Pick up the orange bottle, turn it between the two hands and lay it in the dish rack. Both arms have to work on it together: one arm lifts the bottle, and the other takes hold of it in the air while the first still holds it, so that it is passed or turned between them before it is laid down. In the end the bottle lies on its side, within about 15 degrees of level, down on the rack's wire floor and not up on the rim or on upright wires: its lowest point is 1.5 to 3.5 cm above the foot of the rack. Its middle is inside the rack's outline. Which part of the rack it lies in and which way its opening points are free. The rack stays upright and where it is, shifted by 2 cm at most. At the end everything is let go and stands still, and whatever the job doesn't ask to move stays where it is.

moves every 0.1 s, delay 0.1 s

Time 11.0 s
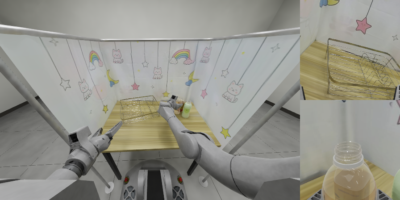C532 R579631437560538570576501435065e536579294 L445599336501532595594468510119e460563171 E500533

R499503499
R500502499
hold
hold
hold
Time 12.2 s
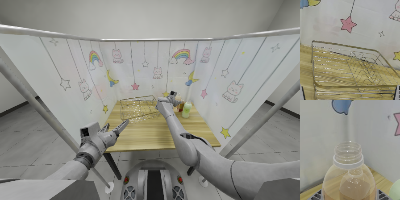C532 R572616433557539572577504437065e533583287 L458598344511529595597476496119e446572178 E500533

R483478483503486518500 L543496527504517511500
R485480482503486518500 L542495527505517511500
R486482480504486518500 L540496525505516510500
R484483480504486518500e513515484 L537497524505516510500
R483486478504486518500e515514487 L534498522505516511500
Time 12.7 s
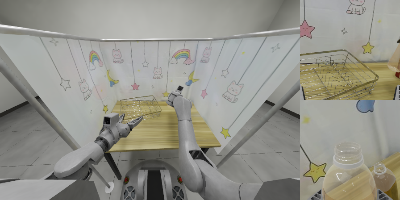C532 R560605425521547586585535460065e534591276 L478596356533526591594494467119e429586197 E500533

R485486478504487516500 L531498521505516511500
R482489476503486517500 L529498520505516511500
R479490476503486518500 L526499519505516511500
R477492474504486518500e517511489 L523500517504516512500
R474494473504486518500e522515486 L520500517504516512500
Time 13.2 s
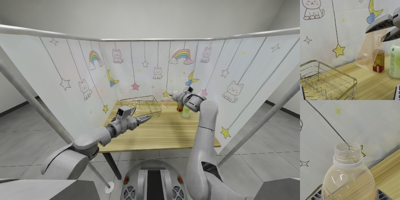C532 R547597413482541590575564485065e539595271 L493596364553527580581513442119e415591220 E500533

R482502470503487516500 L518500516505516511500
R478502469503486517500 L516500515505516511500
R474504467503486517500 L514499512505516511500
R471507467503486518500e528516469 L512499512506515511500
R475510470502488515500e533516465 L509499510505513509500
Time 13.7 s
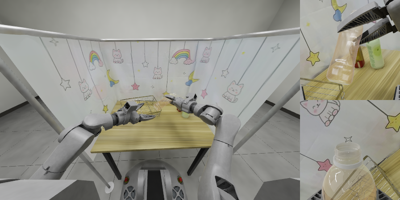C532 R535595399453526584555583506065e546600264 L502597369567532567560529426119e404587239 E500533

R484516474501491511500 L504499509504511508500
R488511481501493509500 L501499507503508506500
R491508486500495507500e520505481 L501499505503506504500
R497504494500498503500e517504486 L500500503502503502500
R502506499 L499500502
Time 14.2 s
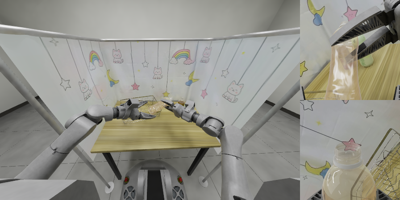C532 R526598389437514577539591515065e557604253 L504597371574536557544539419119e399581250 E500533

R502502501 L499501501
R502502501 L499501501
R502502501 L499500501
R502501502 L499500501
R502501501 L499500501
R502501501
R501501501
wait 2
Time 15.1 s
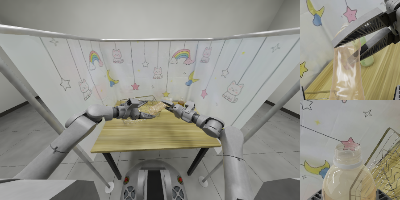C532 R527599389438514577539591515065e559605252 L504597371573536558544539419119e399581251 E500533

hold
L507505507
L514509513500500499500
L522510522501499498500
L528511526501499497500
L526508524501500498495
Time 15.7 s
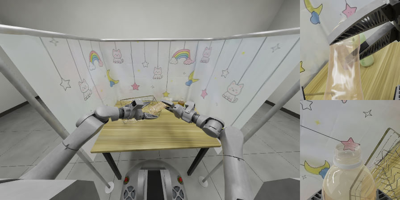C532 R527599389438514577539591515065e559605252 L511603376574536557544538419119e402583256 E500533

L521504521501500499495
L514501516501499499492
L510500511501499499492
L506499505500500499492
L503498502500500499492
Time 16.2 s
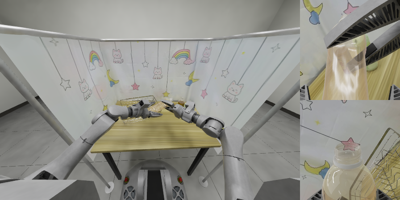C532 R527599389438514577539591515065e559605252 L519606384574535558545538419104e408586264 E500533

L501498501500500500492
L501499500500500500492
L501500500500500500492
L501500499500500500492
L501500500500500500492
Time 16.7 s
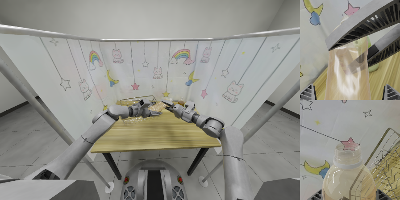C532 R527599389438514577539591515065e559605252 L519605384574534558545538419089e408586265 E500533

L501500500500500500492
L500500500500500500492
L500500500500500500492
L501500500500500500492
L501500500500500500492
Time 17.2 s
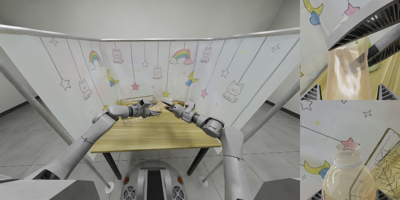C532 R527599389438514577539591515065e559605252 L519605384574535558545539420075e408586265 E500533

L500500499500500499492
L500500499500500500495
L501500499500500500495
L501500500500500500506
hold
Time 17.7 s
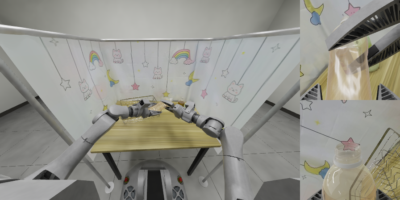C532 R527599389438514577539591515065e559605252 L519605384574534558546539420074e408587265 E500533

hold
R500500500500500500540
R500500500500500500540
R500500500500500500540
R500500500500500500520
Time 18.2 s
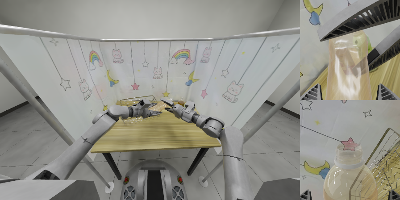C532 R527599389438514577539591515104e559605252 L519606384574534558545538420074e408587265 E500533

R500500500500500500510
hold
hold
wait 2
R506499493
R512497486
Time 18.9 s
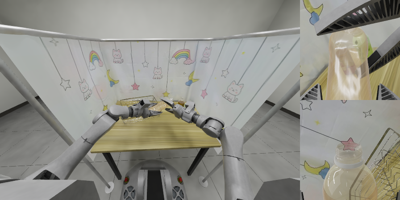C532 R527598388438514577538591515118e561605250 L520605384574534558545538420074e408587265 E500533

R519496476 L490500505498497499500
R522495471e529502470 L482500509497493498500
R523494469e536501465 L471503514494488497500
R526497469 L464505517492485495500
R521495475 L457507522491481495500
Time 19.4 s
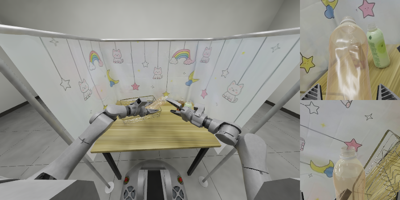C532 R538594375438513577538591515118e570605240 L508605390566535567559532426074e410589262 E500533

R514495479 L454509524491479494500
R509495485e522495480 L455510525491479494500
R507497490e523495482 L457512525491479494500
R503500495 L459512525491478494500
R500500498 L460513526492478494500
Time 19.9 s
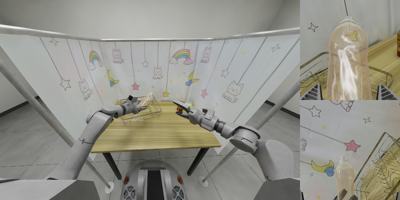C532 R543592369438514577539591514118e578604233 L486608403543540581583518447074e417594261 E500533

L462517526492478495500
L464519526492478495500
Re507498495 L468521524491478496500
Re508498494 L471522522490478496500
L476524520489479496500
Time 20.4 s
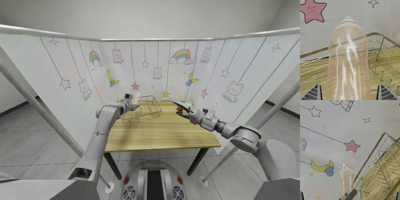C532 R543592369438514577539591514118e579603232 L466617416513549586598506482074e434598269 E500533

L479526519489479496500
L486528516488481496500
L491528513486482496500
L494534512487490496500
L498538513490498497500
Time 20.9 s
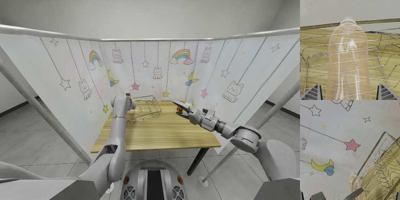C532 R543592369438514577539591515118e580603231 L454633424487568572599501517074e453594285 E500533

L495537509493500498500
L495533505495500499500
L498525502497500500500e488497505
L499518501e488499501
L495509500
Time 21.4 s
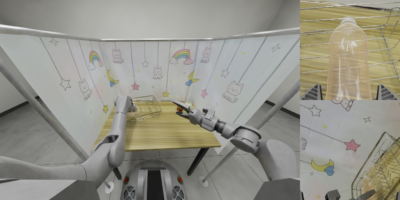C532 R543592369438514577539591515118e581603231 L453648427488573567599500517074e452590291 E500533

L497505499
L500503499
L500503499
L500503499
L500502499
L500502499
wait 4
L500503500
L500505500
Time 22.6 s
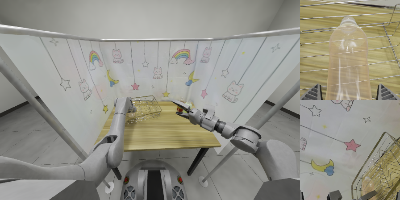C532 R543592369438514577539591515118e581603231 L452649426488573567599501517074e450590290 E500533

L501504500
L501504500
L501505500
L501504500e493500500
L500504501e492500500
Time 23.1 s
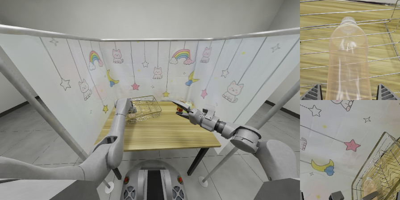C532 R543592369438514577539591515118e581603231 L454651426489574567599500517074e450590290 E500533

L495505501
L498506500
L500506500
L500508498
L500500500500500500500
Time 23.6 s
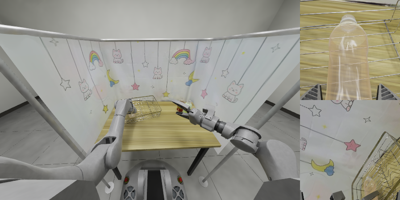C532 R543592369438514577539591515118e581603231 L452652428488572568598501517074e448590290 E500533

L500500500
L500500499
hold
L500500499500500500529
L500500499500500500529
L500500500500500500518
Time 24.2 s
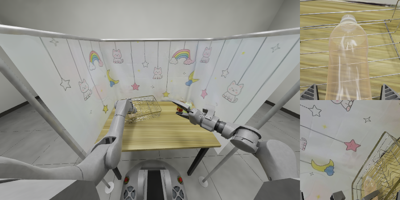C532 R543592369438514577539591515118e581603231 L452652427488573568598501517092e448590290 E500533

hold
hold
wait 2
L501494498
L501489495
L501481492
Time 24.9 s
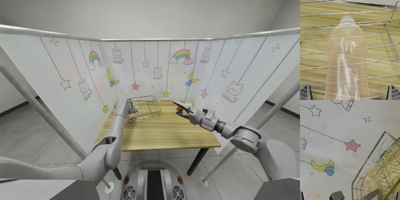C532 R543592369438514577539591515118e581603231 L453649427488572568599501517101e449591289 E500533

L501475489501500500500
L502467489505500501500
L502463488507500501500
L502463488508500501500
L501462490508500501500e496508486
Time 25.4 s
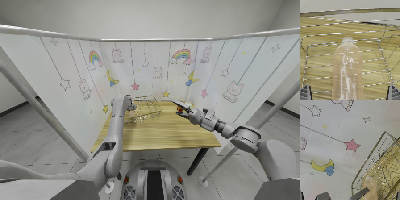C532 R543592369438514577539591515118e581603231 L453632422487566574599500517101e450594284 E500533

L501470492505500501500e494505491
L498477495504500502500
L499489498
L500498498
hold
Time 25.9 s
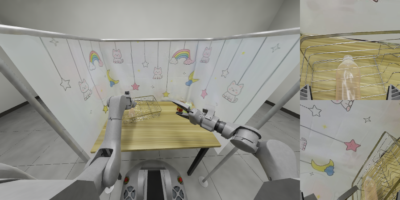C532 R543592369438514577539591515118e581603231 L454622420486561578599501517101e449596281 E500533

hold
hold
hold
hold
hold
